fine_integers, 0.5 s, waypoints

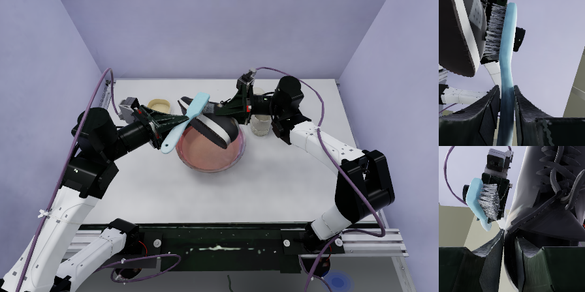R 295 7 336, 1 100 6, 2 6 -100, 11. L 227 98 390, 63 -77 -10, 20 4 98, 16. Camera -111 12 849, 50 0 -86, 0 -100 0
29507,739,33629,-15086,-29,-268,1110,22722,9841,38993,15228,7136,3796,1639

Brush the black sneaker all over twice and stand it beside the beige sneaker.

29515,739,33825,-15072,-54,-293,0,30824,13831,35570,14298,11153,2739,0
